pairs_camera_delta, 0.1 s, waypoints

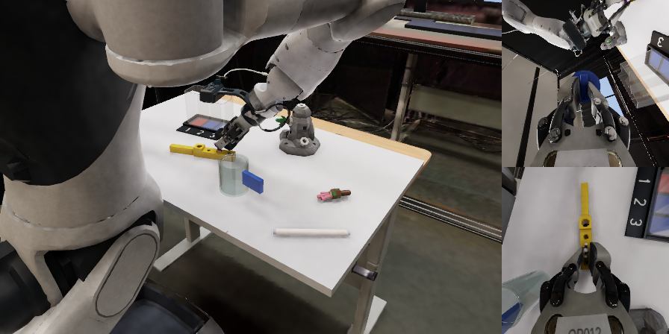R -75 -55 950, -65 55 52, 30 -45 84, 9. L -209 -228 956, 96 18 -23, 11 50 86, 12. Camera 490, 0 -85 -53

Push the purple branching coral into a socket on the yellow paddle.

R: position x=+1 y=+2 z=-1 rotation rx=+0.3 ry=+0.0 rz=-0.6 grip=+14 | L: position x=+0 y=+0 z=+0 rotation rx=+0.1 ry=+0.0 rz=+0.0 grip=-12
